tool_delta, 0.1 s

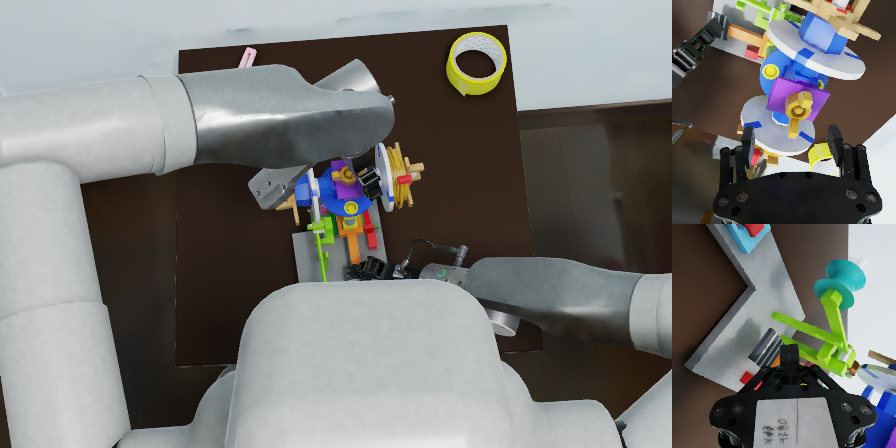R 32 1212 283, -71 65 27, -60 -76 24, 0. L 27 1053 389, 7 99 7, -52 -2 85, 65. Camera 1291, 0 96 28, 100 0 0

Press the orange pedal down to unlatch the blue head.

R500500500 L504506503501505519501
